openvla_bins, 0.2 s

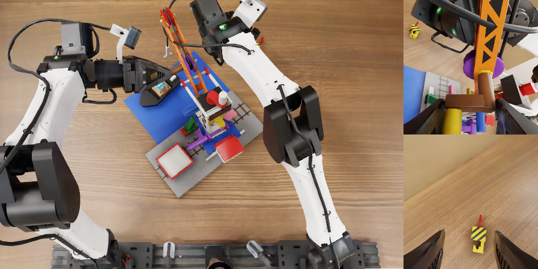R 127 -283 899, 53 -40 75, 74 65 -18, 46. L -85 -137 742, 95 -10 30, 32 31 -90, 45. Camera 890, -1 -31 -95

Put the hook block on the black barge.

130 132 141 128 134 132 134 128 128 128 128 128 128 0
